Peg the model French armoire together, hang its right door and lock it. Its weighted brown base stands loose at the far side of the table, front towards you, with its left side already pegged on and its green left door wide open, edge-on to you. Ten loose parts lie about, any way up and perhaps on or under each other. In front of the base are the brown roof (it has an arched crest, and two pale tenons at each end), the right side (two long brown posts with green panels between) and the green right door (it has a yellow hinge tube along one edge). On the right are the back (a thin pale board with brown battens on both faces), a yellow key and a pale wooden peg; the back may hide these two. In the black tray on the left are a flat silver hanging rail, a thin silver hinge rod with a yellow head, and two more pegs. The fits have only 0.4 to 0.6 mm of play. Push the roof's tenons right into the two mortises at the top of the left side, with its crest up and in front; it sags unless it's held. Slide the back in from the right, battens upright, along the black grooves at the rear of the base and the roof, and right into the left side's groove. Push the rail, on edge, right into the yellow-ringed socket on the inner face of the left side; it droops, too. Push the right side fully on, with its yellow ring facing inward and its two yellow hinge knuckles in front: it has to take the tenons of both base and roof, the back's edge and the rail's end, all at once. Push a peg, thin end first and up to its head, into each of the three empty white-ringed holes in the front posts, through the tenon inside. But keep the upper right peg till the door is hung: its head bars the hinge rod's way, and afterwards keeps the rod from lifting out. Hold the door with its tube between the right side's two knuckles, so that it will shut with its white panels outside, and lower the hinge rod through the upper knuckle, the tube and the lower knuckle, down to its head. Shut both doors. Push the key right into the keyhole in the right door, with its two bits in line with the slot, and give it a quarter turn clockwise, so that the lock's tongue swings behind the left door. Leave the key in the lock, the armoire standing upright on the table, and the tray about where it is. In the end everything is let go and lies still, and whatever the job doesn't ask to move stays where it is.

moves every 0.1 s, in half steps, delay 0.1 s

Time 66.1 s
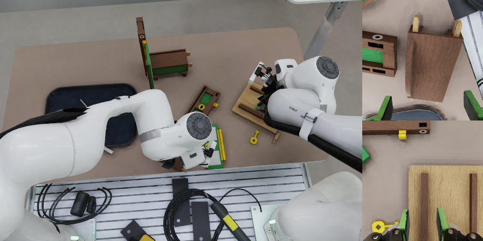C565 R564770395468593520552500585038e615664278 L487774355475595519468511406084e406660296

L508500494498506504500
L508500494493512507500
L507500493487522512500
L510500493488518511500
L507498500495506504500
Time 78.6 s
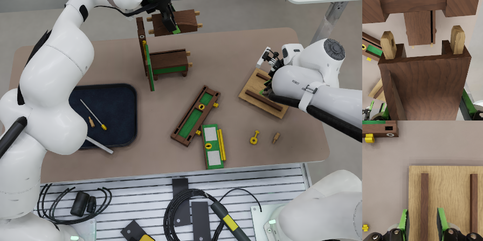C565 R572770410468593520553500585039e611660292 L493726449534594506485499599073e416686340

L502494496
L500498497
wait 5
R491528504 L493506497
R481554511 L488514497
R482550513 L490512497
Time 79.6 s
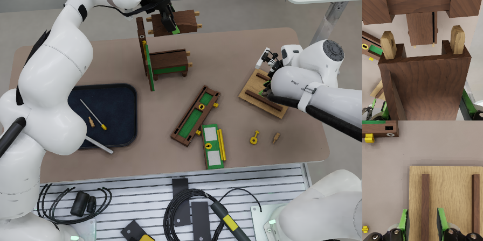C565 R570773410468593520553500585039e611660294 L492726448534594505485500599073e415685339

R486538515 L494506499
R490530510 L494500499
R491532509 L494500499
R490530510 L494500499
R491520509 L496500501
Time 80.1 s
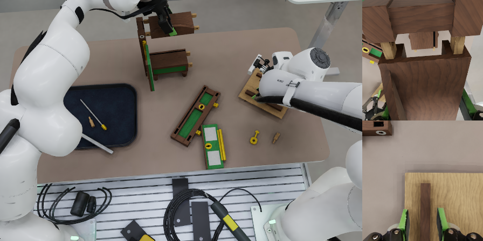C565 R567783412468593520553500585039e606659304 L490727447534594505485500599073e414682337

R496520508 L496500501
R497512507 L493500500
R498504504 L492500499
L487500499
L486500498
